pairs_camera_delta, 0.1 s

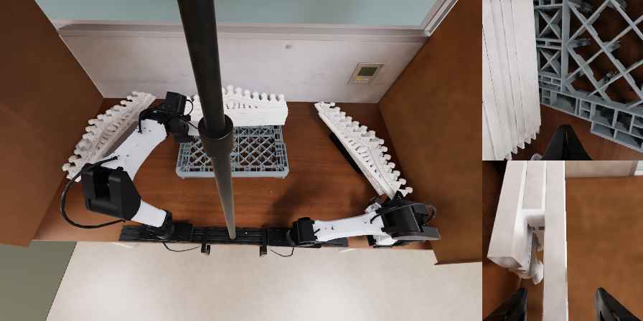R 627 145 826, 36 -79 49, 4 -51 -86, 46. L -209 -118 832, 9 -1 100, 4 100 0, 0. Camera 863, 0 -50 -86

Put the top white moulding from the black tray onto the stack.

R: position x=+0 y=+0 z=+0 rotation rx=+0.0 ry=-0.2 rz=+0.1 grip=-4 | L: position x=+0 y=+0 z=+0 rotation rx=+0.1 ry=-0.1 rz=-0.1
